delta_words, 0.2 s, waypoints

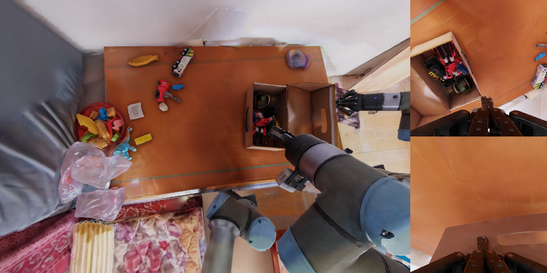R 686 706 267, -68 71 18, -27 0 -96, 0. L 251 442 77, 3 87 49, -90 -19 40, 0. Camera 849, 9 99 13, 100 -10 0

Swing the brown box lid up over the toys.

R left 5 up 24 ccw 1 L right 13 down 7 away 4 cw 5 tipleft 1 open 1
